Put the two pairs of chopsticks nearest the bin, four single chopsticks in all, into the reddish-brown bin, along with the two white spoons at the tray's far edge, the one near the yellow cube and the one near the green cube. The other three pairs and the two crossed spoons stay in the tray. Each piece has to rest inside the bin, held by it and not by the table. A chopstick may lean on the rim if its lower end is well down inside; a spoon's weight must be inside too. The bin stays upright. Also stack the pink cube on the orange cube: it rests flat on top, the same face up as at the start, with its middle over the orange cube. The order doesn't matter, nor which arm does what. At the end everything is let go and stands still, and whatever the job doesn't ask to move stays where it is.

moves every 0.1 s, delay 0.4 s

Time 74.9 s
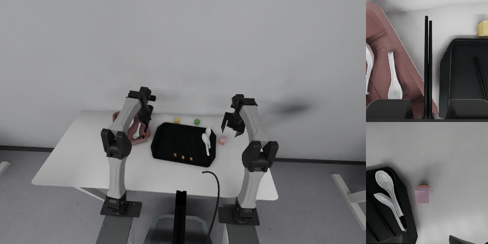C551 R572679373502599517594504466074 L443682394501596527599503485010

L476493513506505498491
L480497512505505498491
L483500512504505498491
L483501513504504498491
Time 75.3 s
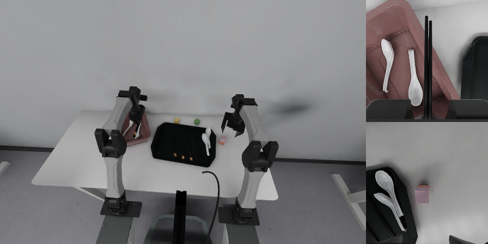C551 R572679373502599517594504466074 L429682395499596526599505486010

L484503513503503498491
L486507511502503498491
L490510509500504498491
L492510508500504498491
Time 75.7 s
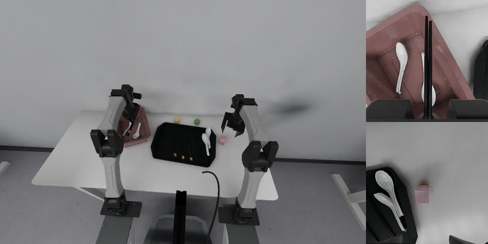C551 R572679373502599517594504466074 L422680397499596529599506485010

L493509508500504498491
L492509506500503498491
L492508506500503498491
L493509505500503497491
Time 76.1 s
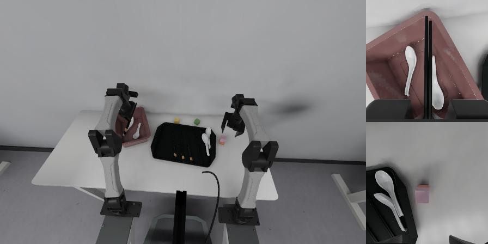C551 R572679373502599517594504466074 L416679399498595532599507485010

L496509505499503497491
L499509505499503497491
L501509504499503497491
L501510502498503497491
